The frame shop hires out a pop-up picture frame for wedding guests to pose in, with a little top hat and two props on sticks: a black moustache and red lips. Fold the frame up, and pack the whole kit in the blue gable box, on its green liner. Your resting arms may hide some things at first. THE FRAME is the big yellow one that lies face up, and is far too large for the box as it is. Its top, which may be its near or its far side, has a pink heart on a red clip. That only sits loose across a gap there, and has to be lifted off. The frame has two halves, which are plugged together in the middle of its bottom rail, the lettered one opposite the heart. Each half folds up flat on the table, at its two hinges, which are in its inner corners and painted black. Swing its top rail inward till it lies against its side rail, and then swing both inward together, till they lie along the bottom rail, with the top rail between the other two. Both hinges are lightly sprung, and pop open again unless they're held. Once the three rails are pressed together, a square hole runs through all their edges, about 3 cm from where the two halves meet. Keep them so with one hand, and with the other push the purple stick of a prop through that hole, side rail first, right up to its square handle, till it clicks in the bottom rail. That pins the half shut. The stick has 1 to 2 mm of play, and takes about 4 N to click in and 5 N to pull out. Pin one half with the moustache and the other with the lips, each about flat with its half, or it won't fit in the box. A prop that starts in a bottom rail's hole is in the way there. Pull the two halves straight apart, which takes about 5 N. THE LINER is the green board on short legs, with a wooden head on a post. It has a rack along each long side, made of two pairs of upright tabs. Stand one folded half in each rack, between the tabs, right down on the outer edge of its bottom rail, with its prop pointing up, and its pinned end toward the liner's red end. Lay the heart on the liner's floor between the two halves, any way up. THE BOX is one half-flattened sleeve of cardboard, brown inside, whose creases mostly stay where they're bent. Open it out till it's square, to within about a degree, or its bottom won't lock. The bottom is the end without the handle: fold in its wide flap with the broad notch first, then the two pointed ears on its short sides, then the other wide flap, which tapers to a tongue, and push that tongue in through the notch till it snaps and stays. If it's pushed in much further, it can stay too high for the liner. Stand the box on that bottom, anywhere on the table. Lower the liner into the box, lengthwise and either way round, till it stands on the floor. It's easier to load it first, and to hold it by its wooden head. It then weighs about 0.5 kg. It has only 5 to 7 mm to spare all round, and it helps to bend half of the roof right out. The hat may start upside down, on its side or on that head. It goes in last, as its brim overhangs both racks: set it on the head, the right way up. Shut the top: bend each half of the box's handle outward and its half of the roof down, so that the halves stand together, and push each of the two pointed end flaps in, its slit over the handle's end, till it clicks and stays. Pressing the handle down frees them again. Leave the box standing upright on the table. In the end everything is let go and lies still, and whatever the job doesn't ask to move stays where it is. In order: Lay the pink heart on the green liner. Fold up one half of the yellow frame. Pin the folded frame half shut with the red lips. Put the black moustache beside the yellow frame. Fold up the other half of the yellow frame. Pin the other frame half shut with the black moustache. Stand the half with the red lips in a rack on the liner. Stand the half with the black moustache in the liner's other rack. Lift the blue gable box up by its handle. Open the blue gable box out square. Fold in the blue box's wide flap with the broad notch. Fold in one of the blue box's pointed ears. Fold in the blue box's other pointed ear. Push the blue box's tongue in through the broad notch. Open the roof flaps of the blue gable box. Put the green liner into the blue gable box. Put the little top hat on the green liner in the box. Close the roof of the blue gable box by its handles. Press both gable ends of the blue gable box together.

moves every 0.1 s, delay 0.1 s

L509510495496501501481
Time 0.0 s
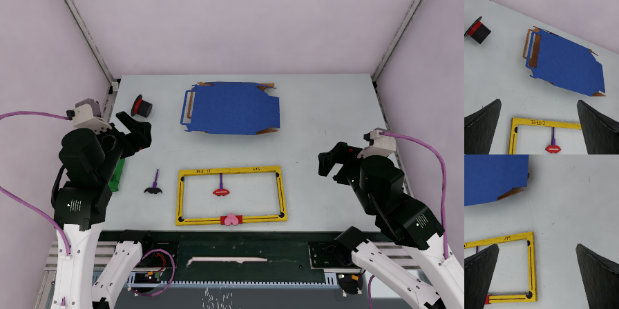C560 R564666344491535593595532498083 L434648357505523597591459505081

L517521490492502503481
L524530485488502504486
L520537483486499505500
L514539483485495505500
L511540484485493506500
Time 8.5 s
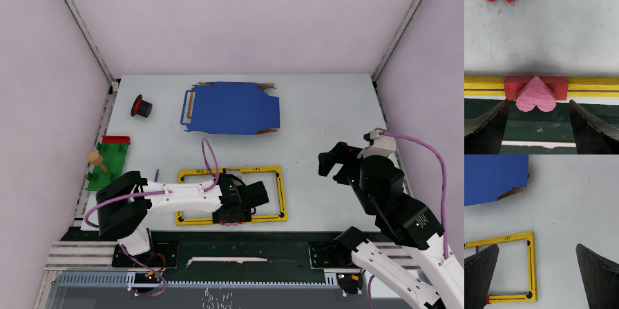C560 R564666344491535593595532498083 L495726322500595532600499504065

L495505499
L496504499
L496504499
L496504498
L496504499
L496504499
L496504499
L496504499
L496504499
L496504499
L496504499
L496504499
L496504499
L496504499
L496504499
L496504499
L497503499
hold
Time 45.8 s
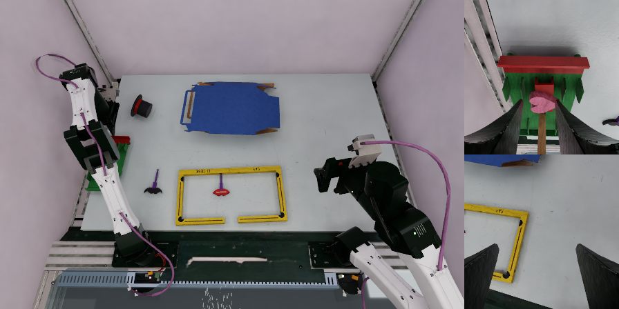C560 R560674339468539586595511530083 L383717396501600501600499493044

R487515489500479489500 L534478489506517494500
R487517488500478489500 L540480495511519494500
R488517489499480490500 L537486495510517494500
R487518487499479489500 L538487499513519493500
R486518486499477489500 L538489503515520493500
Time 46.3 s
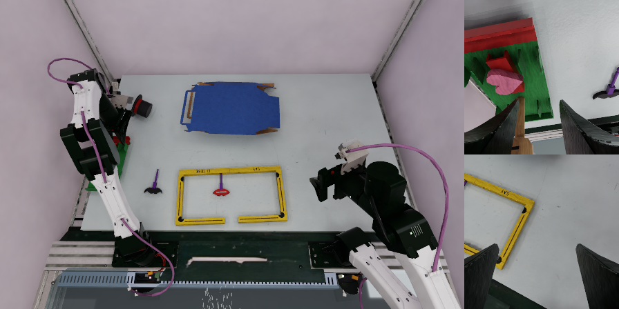C560 R558677337457543579588500547083 L397713389509600501596492475044

R488517488499480490500 L533493500512517494500
R488519487498479490500 L537492499513518493500
R487520487498478489500 L540491501514519493500
R488519489497481490500 L536493500512517493500
R487521488497479489500 L540491500513518492500
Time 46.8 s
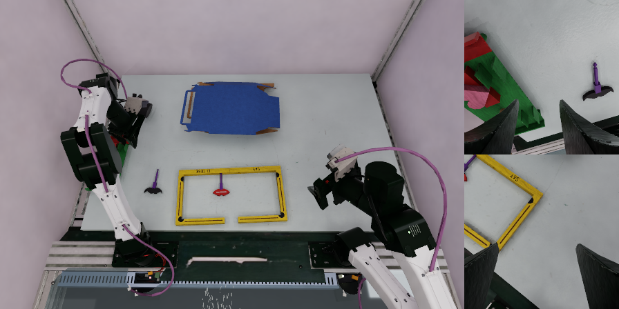C560 R555681334447548570576490564083 L409713384517598506589487456044

R487522487497478488500 L542492499514519491500
R488520487497480490500 L535494497511516492500
R487521486497479490500 L539492497512518492500
R487521485497478489500 L543492498513519491500
R488519486497480491500 L538494497511517492500
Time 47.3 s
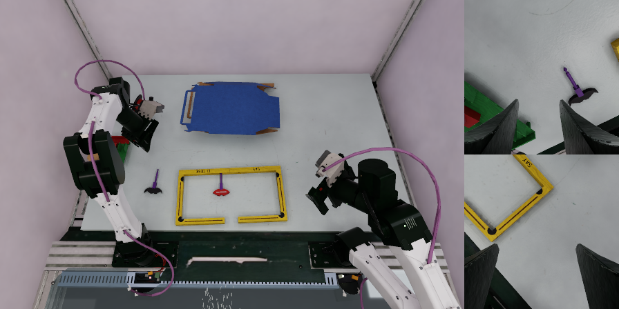C560 R552686331441556558559481578083 L424713380527596510576485437044

R488521485497479490500 L542493495512518491500
R488521485497478489500 L543492496513519490500
R489519485497480491500 L537494496511516491500
R489520484496479490500 L541493496511518490500
R490521484496479489500 L545493496512519490500
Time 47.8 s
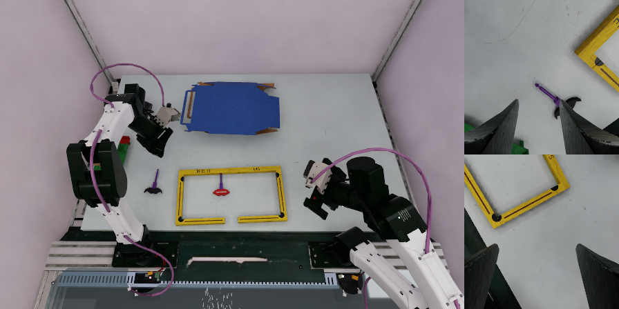C560 R549690329438563547542476587083 L435712377535593511564485424044

R490519484496480491500 L540495495510517491500
R489520483496479490500 L543495493511518490500
R490520483497479490500 L545495494512519489500
R491517484497481491500 L538496494510516490500
R492519484497481490500 L541498494510518489500
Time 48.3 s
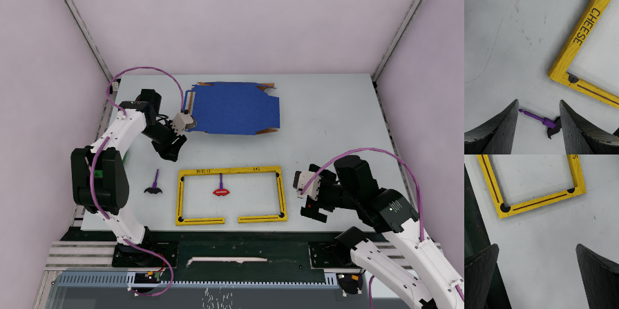C560 R546694326437570533519473594083 L449714372544589509546486412044

R494520485497480489500 L545500494511519488500
R495518485497482490500 L540501494510517489500
R495519485497482489500 L541504493511518489500
R495519484498481488500 L544505494512519488500
R496517485498483490500 L538503496511517489500
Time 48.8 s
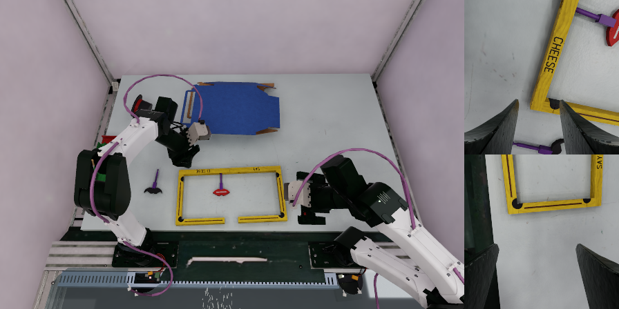C560 R543698323439577520497473596083 L462717368552585505527489404044

R497518486498482489500 L540505496511518488500
R498519486498482488500 L543507496512519487500
R498517486498483489500 L539507495510517488500
R497518485498481488500 L527503498508512491500
R497518485499480487500 L518497503506507492500
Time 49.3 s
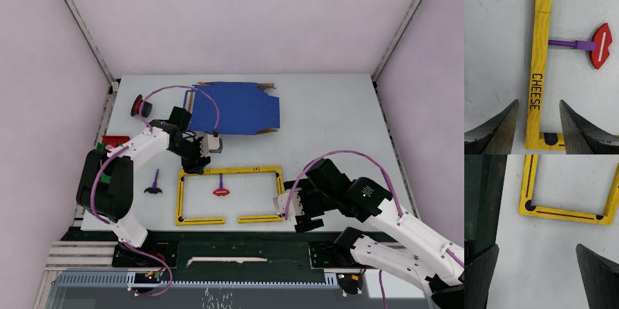C560 R540703320446584508475475594083 L473721364559580501508495400044

R496519483499477486500 L511497504504504494500
R496520482499476485500 L509498502503503494500
R497519484499476485500 L508498500502503495500
R496517484499475485500 L507498499502503495500
R496516485500475485500 L507498499501503495500
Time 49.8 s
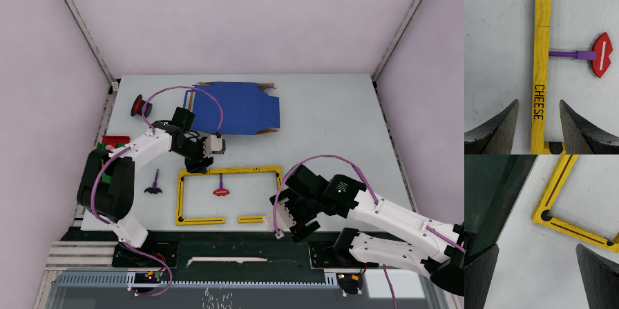C560 R537713314464593492444485581083 L474721365561579503507498400044

R495513485500475486500 L507498498501503495500
R495511486500475487500 L507498499501503495500
R495511486500475487500 L507498499501503496500
R498506490500481490500 L506498499501503496500
R499505490500482490500 L506498499501503496500
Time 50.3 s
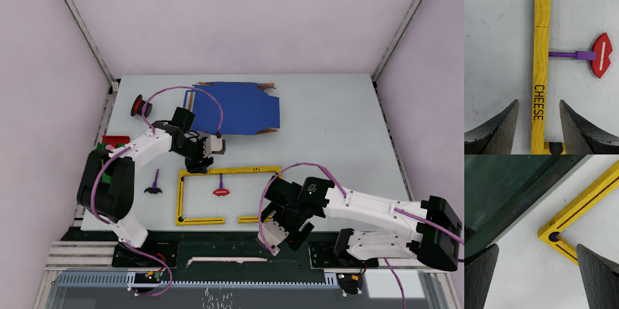C560 R533719311480597485424495564083 L474721365561579502506498400044

R500504491500484491500 L506498499501503496500
R500505489499484490500 L506498499501503496500
R503503490499487492500 L506498499501502496500
R503502491499489493500 L506498499501502496500
R502501492499489493500 L506499499501502496500
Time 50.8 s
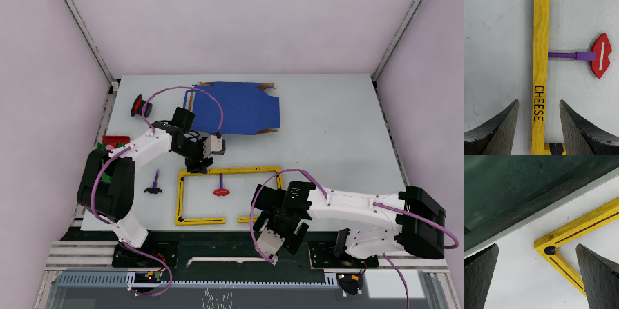C560 R532721309489598484415499552083 L475721365561579502506499400044

R501502491499488492500 L505499499501502496500
R502504490498487491500 L505499498500502497500
R503502491498489492500 L505499498500502497500
R505500492498492493500 L504499499500501497500
R506497494498494495500 L504499499500501497500
